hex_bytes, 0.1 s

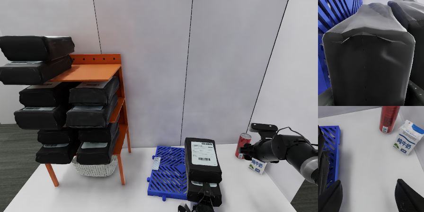R 346 431 455, 13 73 67, 98 -1 -18, 56. L 173 584 411, 28 11 95, 3 -99 10, 57. Camera 683, 0 45 89, 100 1 0

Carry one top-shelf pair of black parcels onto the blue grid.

8008008008008008007387F57E4807800800800D5F
